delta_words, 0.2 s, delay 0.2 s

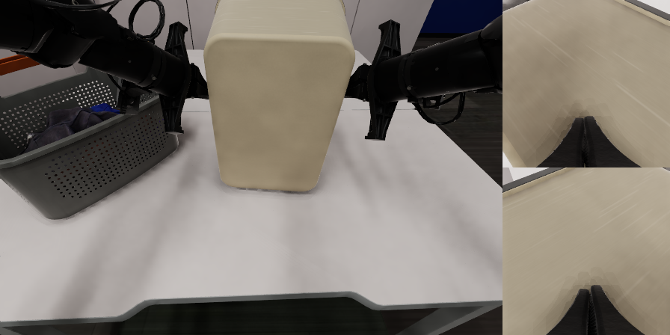R 162 191 389, -41 56 72, -9 76 -64, 0. L -76 203 401, 51 62 59, 3 -70 71, 0. Camera 424, 1 69 72, 100 -1 0

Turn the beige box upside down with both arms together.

R left 59 up 63 near 47 tipaway 6 ccw 7 tipleft 1 L right 6 up 72 near 50 tipaway 9 cw 5 tipright 3 open 1
